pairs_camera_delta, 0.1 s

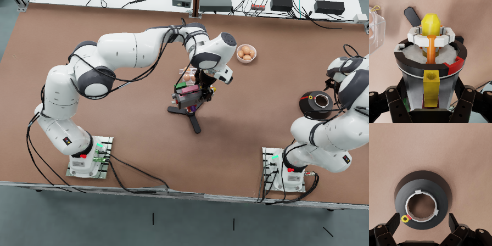R 779 -138 1289, -1 36 93, 38 86 -33, 88. L 69 -151 1175, -27 45 85, 32 88 -36, 75. Camera 1276, 1 -36 -93

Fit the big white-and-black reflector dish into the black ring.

R: position x=+2 y=-4 z=+2 rotation rx=-0.1 ry=+0.1 rz=-0.2 grip=+1 | L: position x=+7 y=+1 z=+22 rotation rx=+0.8 ry=+0.0 rz=+0.0 grip=-41
